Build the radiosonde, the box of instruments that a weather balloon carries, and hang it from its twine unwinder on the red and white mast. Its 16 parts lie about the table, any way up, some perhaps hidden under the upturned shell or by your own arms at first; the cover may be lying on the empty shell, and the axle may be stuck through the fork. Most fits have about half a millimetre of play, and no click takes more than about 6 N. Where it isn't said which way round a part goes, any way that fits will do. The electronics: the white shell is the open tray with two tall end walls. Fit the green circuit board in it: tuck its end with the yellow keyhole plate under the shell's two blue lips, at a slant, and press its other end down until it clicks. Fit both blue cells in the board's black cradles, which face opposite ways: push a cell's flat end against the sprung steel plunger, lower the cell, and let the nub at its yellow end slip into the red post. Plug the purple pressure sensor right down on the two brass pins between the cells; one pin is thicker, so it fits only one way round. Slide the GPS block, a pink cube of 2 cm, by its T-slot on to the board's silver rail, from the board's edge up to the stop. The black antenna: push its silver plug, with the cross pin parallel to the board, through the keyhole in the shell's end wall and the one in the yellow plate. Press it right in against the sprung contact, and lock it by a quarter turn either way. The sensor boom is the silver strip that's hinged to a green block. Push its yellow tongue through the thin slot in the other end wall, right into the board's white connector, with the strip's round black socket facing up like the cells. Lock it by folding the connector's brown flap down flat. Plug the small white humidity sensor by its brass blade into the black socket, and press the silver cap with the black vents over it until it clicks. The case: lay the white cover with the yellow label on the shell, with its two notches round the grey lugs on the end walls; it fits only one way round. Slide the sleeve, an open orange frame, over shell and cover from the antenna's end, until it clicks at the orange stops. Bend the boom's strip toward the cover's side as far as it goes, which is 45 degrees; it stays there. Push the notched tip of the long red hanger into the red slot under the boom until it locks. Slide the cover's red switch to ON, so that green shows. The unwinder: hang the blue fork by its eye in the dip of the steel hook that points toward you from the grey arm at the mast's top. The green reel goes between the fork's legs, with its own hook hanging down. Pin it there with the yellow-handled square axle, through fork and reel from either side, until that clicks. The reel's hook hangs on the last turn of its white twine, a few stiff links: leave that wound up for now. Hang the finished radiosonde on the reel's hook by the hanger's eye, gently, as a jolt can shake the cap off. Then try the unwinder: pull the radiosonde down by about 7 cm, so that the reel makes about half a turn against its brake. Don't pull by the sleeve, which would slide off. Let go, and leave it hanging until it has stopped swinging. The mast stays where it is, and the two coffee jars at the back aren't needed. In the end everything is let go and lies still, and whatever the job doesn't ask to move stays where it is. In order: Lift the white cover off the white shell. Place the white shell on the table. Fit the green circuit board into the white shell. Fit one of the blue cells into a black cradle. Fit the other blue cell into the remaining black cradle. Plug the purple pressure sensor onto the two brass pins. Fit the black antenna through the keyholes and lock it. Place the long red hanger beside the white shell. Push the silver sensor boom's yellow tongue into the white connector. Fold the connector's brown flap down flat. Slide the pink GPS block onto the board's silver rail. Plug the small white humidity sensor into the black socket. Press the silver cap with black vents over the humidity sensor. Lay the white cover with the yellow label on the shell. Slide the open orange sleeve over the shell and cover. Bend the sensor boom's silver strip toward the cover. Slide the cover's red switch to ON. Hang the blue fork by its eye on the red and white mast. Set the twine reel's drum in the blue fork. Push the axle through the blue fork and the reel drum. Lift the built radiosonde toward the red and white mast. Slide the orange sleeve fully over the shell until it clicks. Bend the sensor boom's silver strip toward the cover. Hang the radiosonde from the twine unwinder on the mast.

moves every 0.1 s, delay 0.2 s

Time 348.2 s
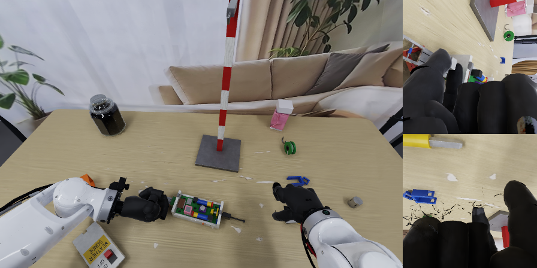C548 R556634301453586518462499407039e583585183 L466643313523572565595498469009e395579230

R541498504500504499500 L500499500500501501506
R526498503
R527500503500503499500 L501499499
R531500503500503500500 L500499499
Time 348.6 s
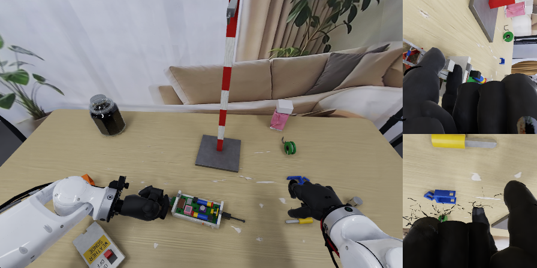C548 R567633302453586520459499409039e586583183 L465642313523572565595498469017e395578230

R540499504501504499500 L500499499
R527500503501503499500
R526501502500503499500 L500497500
R531501503 L500496499
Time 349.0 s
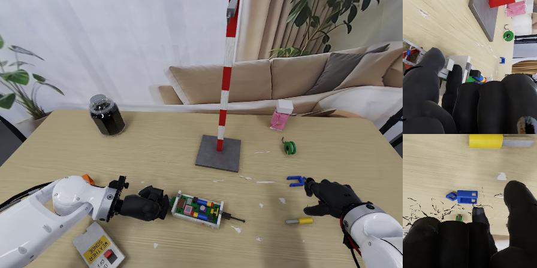C548 R579633304454586522455500411039e588582183 L465642313523572565595498469017e394577230

R540500505500503499500 L500496499
R527500504501503499500 L500498499
R526501504501503500500 L499496498
R531502504500503500500 L498494497
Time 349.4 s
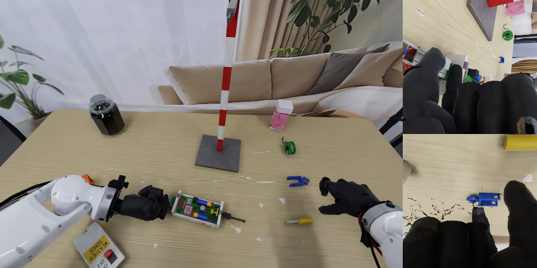C548 R591633305455586523453499412039e591581184 L466641313523572565595498469017e394577230

R540502505500504499500 L498493496
R526500504 L499495497
R526502504501503500500 L499495497
R531503505501503500500 L499494496
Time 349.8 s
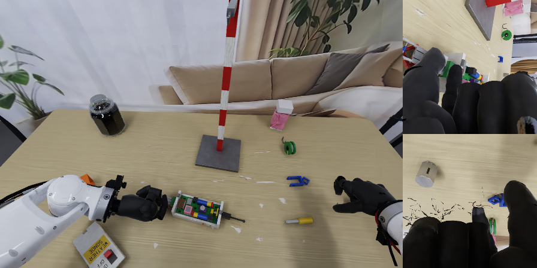C548 R601634305456586525450499414039e593580186 L465639312523572565595498469017e393576229

R537504505500504499500 L499493496
R526502504 L499495497
R521502504501502500500 L499496498
R519502503 L499496497
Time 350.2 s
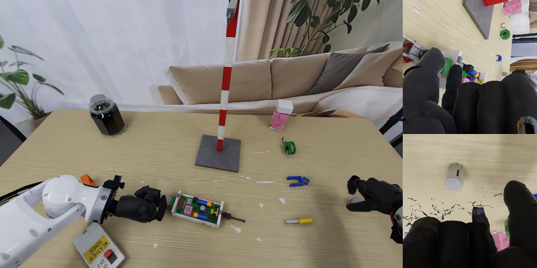C548 R614636307457586526446499416039e595580189 L465637310523572565595498469017e391575228

R519502503501502499500 L499496497
R516502503 L499497498
R512502503500501500500 L500497498
R510501502 L500498499
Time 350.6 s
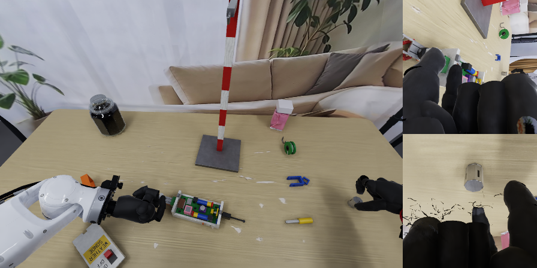C548 R621637308458586528444500417039e597579191 L464635310523572565595498469017e390574227

R508500502500501500500 L500498499
R508500502 L499498499
R508500502 L499498499
R508500502501501500500 L499498499
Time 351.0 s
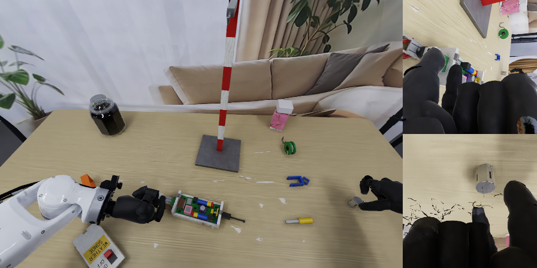C548 R625638308458586528443499418039e597579193 L464634309523572565595498469017e389574226

R506500502
R503499502
R501499502
R500498502
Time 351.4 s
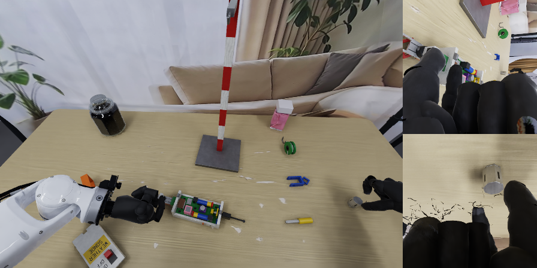C548 R627639308458586529442499418039e598579194 L464634309523572565595498469017e389573226

R500498501
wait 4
R500510500500498499500
R500518500501496499500
R499522499500496500500
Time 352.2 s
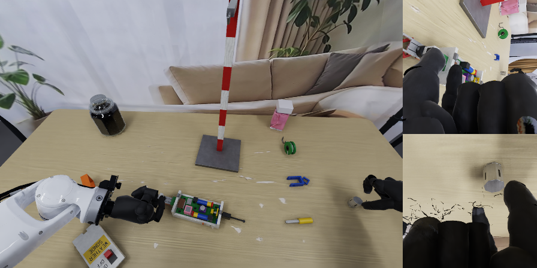C548 R627639309459586529443500418039e598579194 L464634309523573565595498469017e389573226

R500514499
R499511500500498500500
R498510501
R498511500
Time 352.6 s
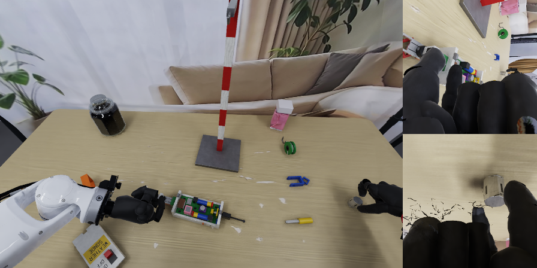C548 R627645309458586528446501416039e598580196 L464634309523573565595498469017e389573226

R498510501500499500500
R498508500
R496507501499499501489
R495506502499499501489
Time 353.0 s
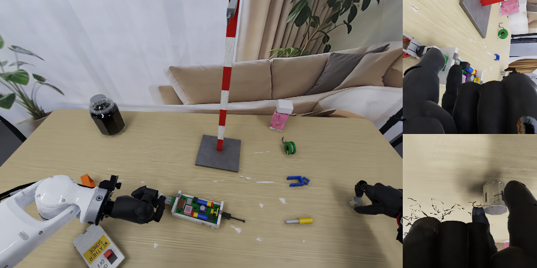C548 R627648309458586528448502415039e598580197 L464634309523573565595498469017e389573226

R495506503
R496504501500500500475
R498502500500500500474
R499502499500500500481
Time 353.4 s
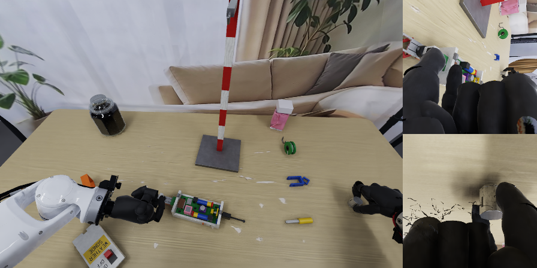C548 R626649310457586527449501414026e597581199 L464634309523573565595498469017e389573226

R499502499500500500481
R499502499500500500481
R499502499
R499502499
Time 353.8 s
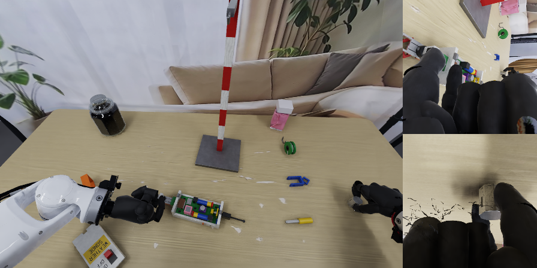C548 R625649310457586528448502414025e597581198 L464634309523573565595498469017e389573226

R499502499
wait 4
R500487499
R500473499
R489468504
R476473508
R474483506
R472490506500499500490
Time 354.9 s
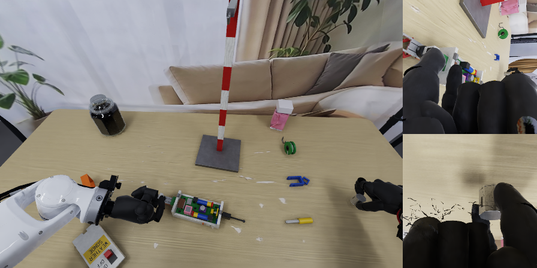C548 R622642310457586527448501415025e597580195 L464634309523573565595498469017e389573226

R468496506
R461498507
R476497505
R476496505
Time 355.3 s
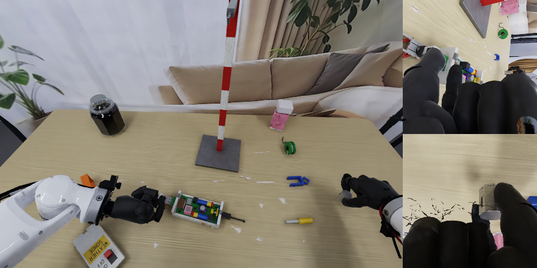C548 R610640311457587526448500414025e595581193 L464634309523573565595498469017e389573226

R471496507
R460498508
R475496506
R476496506501498501490
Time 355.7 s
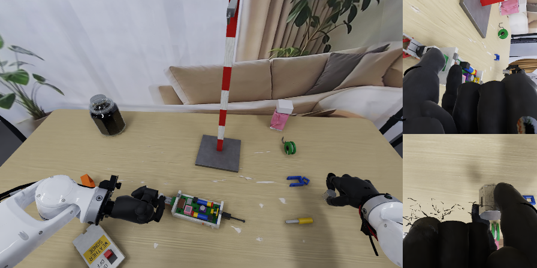C548 R599641313458587526448500414025e592584193 L464634309523573565595498469017e389573226

R472496507
R462497508
R476496506
R476496506
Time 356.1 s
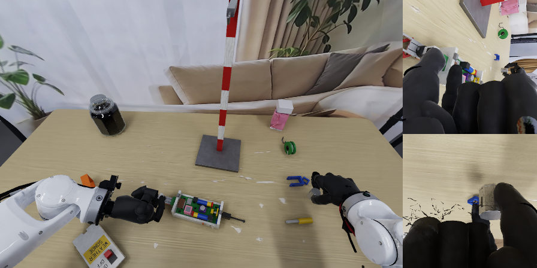C548 R590641314457587525449500414025e589586194 L464634309523573565595498469017e389573226

R471496507500500499490
R460496508
R475495507
R476496506
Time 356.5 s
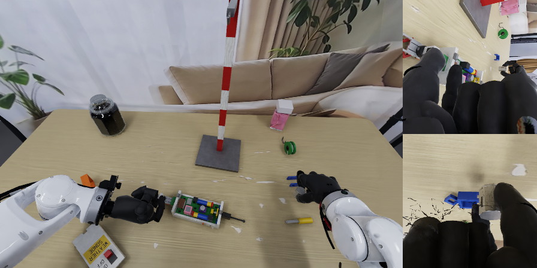C548 R579641315457587525449500414025e585588195 L464634309523573565595498469017e389573226

R472497507
R461497508
R476496506
R476496506
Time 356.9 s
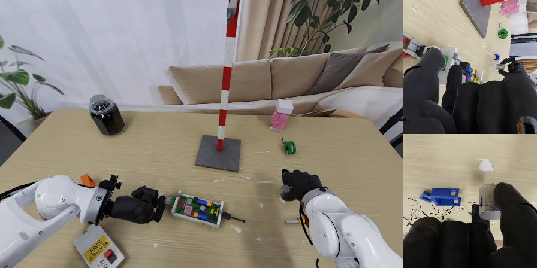C548 R567641317457587525449500414024e581591197 L464634309523573565595498469017e389573226

R472497507500500500490
R461497507
R477497506
R477498506
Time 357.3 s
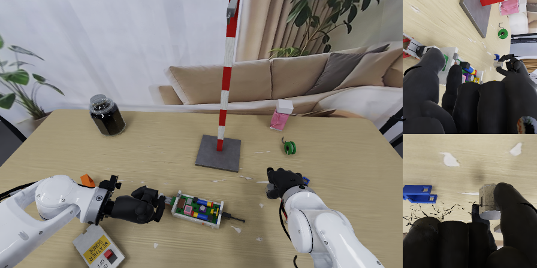C548 R554641319457587524450499414024e576593201 L464634309523573565595498469017e389573226

R472498507
R461498507500499501490
R477498505
R478498505
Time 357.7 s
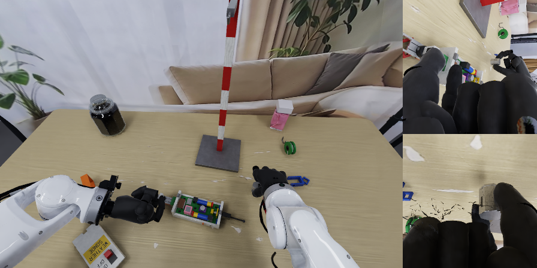C548 R542642320457587524450499413024e570595204 L464634309523573565595498469017e389573226

R474499506
R466498506
R477498505
R486504505
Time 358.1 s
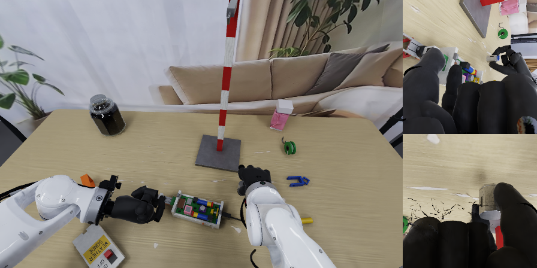C548 R531642322457587524450499413024e565597207 L464634309523573565595498469017e389573226

R492510504
R494511503
R496508503
R497506504
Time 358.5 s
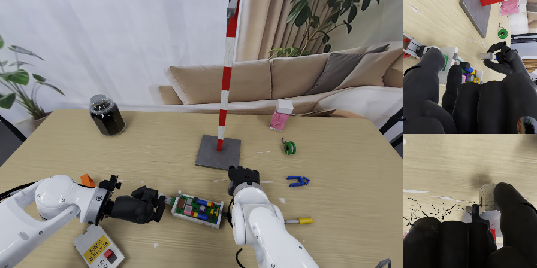C548 R525645322456587523451498413024e560598209 L464634309523573565595498469017e389573226

R499502504
R500502503
R501503503
R502505503
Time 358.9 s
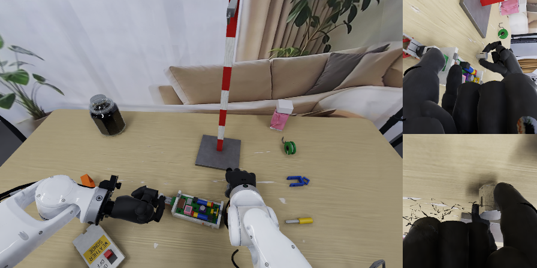C548 R524648322456587523451498413024e559598210 L464634309523573565595498469017e389573226

R502505503
R502503502
R502503500
R503503500
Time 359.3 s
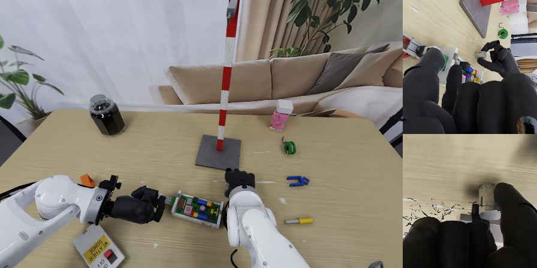C548 R523649323456587524451500413024e558598210 L464634309523573565595498469017e389573226

R503502500
R503502500
R503502500
R503502500
R503502500
R503502500
R502501500499499500514 L502497502496493498518
R501500500499499500508 L504493505492486497518
R503500499499500500517 L508492505491485496509
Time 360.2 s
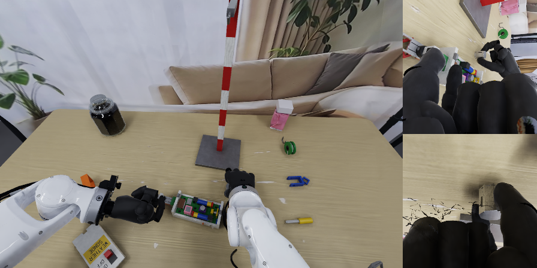C548 R523649323456587524451500413024e558598210 L464634309522573565596497471022e389573226

R504498499499501500511 L511492505491485496500
R508487498500500500506 L514494505490485496500
R512476498 L516495505491485496500
R517469494501498501500 L518496506491485496500
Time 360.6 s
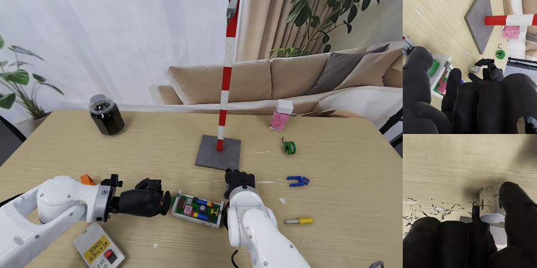C548 R523650322456587523451498413033e559598210 L466631312512580559599491491033e389574223

R519467490502496503500 L520496505491485496500
R515478493502497502500 L514497503495491497500
R517480492502495501500 L514498502495492497500
R519476487503492502500 L515500505493489498500
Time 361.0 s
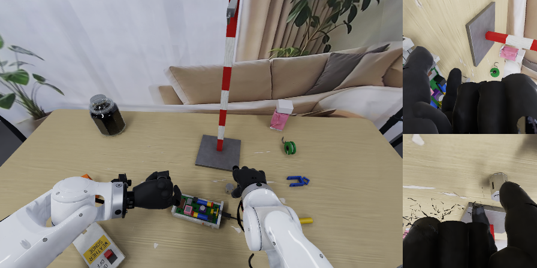C548 R529639319453586521455498411033e566596205 L473630314504587549598486516033e395580221

R522477489504494501500 L517498503494491497500
R521477488505492500500 L519498504494490497500
R521474485505489500500 L521500505493488497500
R520478489505492499500 L520499503495491496500
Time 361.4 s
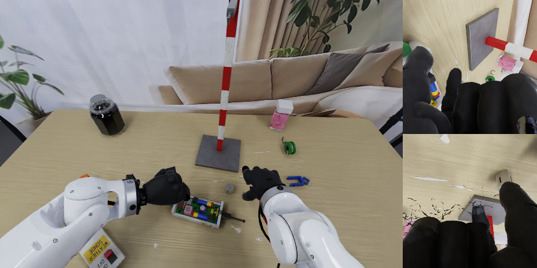C548 R535632314449584519465499406033e575593198 L478630316500591542594486531033e401585221

R519478490505491498500 L522501504493489497500
R520475486506488497500 L527503506491486497500
R524473486507487495500 L536502505491485495500
R522475486506487494500 L535505506490484495500
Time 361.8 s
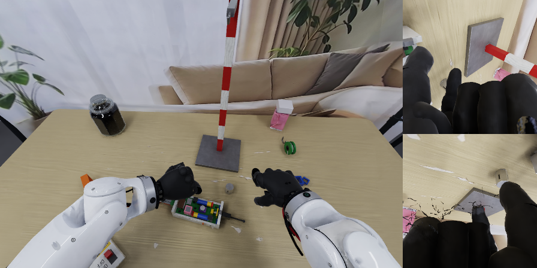C548 R541623308447583516479505402033e585587192 L486630318497595532587487548033e412591220

R520477488506487493500 L537506505490485495500
R518478489506488493500 L538506506491485496500e547507505
R512485493504492496500 L526504504494491497500
R510486494503493496500 L527503503495492497500
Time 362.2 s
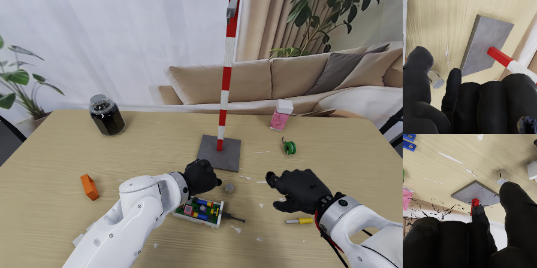C548 R548615302450586513499514401033e596577186 L500633320496598518573490568033e431597220

R510486493503491495500 L527506505494489498500
R510486495503492495500 L530504504494491497500
R509489496502494496500 L524504504495493498500
R506490497502495497500 L519504503496494498500
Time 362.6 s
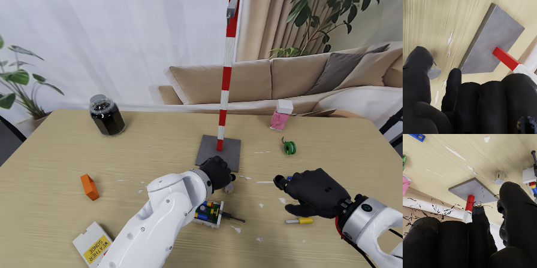C548 R552610298454588510511517402033e602570183 L510635322498600509562494578033e444597222

R505491498502495498500 L516503502497495499500
R503492499502496498500 L513503502498496499500
R504494500502497498500 L511501503499497499500
R502494500501498499500 L509501502499497500500
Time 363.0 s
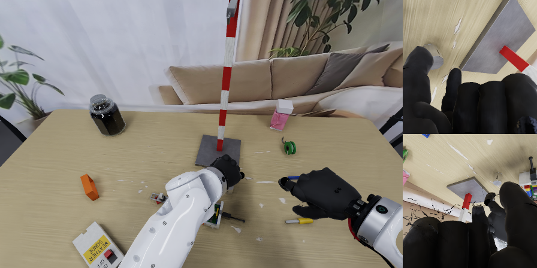C548 R555608297457590508519518404034e604567182 L517636323499600503555498583033e452596223

R503494500501498499500 L509501502499498500500
R503495499501498498500 L510501501499498499500
R502495500501498498500 L508501502499498499500
R501495500 L507500501499498500500e500499507
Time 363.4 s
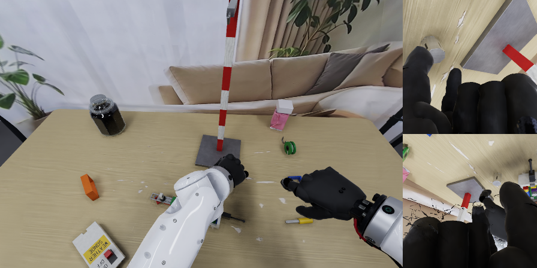C548 R556607296458590508522518404034e605566182 L521637323500600501552499585033e456595224

R501495501 L504500501e497499506
R500496501 L502499501
R500497501
R500497501
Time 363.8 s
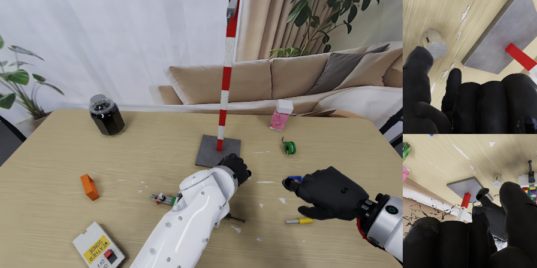C548 R556606296459591508523519405034e605565182 L523637324500600500550500586034e456595226

R500497501
hold
hold
hold
hold
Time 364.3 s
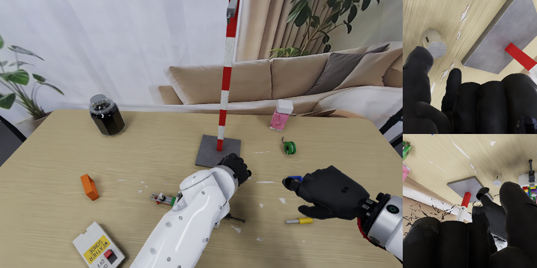C548 R556605296459591508524519405034e606565182 L523637324500600500550500586034e456595226

L498510500500500499500
L496518500
L495521499
L497513499
L498510500500500499500
L499509500
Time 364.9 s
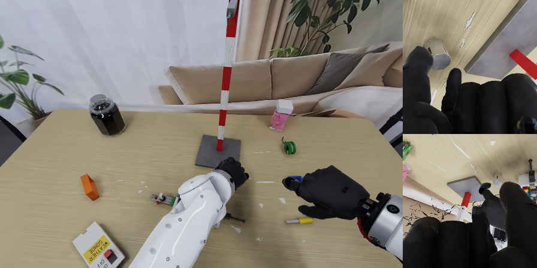C548 R556605296459591508524519405034e606565182 L522643324501600500550499586034e455595226

L498510499
L499509500
L499507500
L501506500500500500490
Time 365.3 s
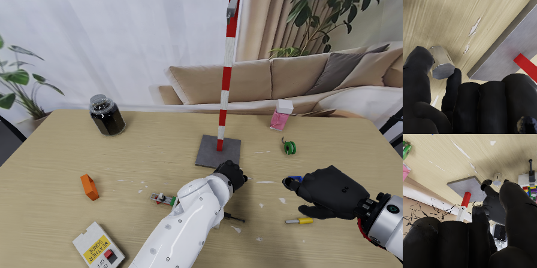C548 R556605296459591508524519405034e606565182 L522646324502600500550498586034e454595226

L503505499500500500490e497500503
L504505498e497500503
L502502499500500500475
L500501500500500500475
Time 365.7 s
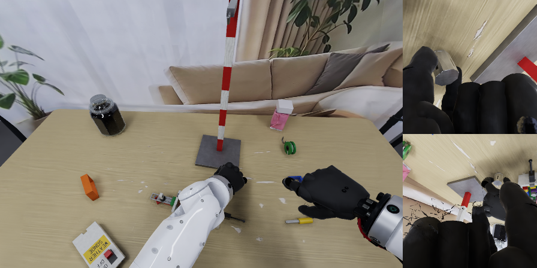C548 R556605296459591508524519405034e606565182 L522649323502600500550499587027e454595227

L500500500500500500481
L500500500500500500481
L500500500500500500481
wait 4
R493507502498504504540 L500487500
R486514505496508507540 L500474500
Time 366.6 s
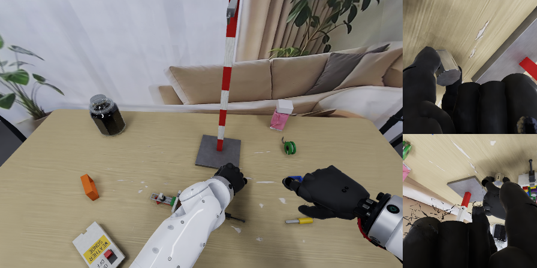C548 R556605296459591508524519405034e605565182 L522649323502600500550499587024e454595227

R476518504495510509532 L494466499501499499490
R471516504495509509516 L486467498
R475511502496506506508 L486476498500498499490
R476510503497506505500 L479482497500497499490
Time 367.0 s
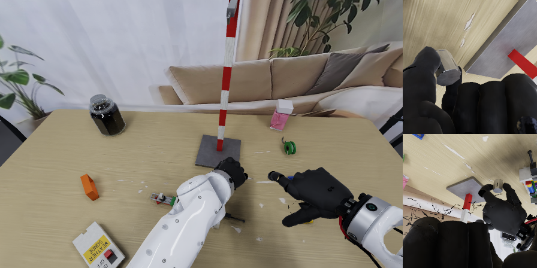C548 R550610298452587509511516402082e602570184 L520640323502600500550499587023e453596225

R472510503497507506500 L471485495499497499490
R470510502496506506500 L467487495499496500490
R470510502497505506500 L467488495500496500490
R469510503497505505500 L466489494500496499490
